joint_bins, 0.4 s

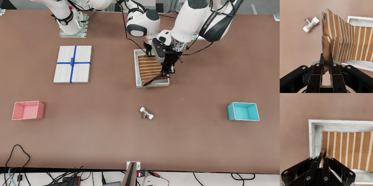R joints 39 44 32 -101 -33 135 -7, 241 82 29, 0 0 -100, 100 9 0, 12. L joints -9 4 -28 -126 5 150 37, 503 147 256, 29 -19 -94, -94 -23 -24, 12. Camera 837 30 933, -31 0 -95, -2 100 0

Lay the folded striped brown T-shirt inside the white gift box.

128 128 128 128 128 128 128 9 128 129 128 128 129 129 127 0
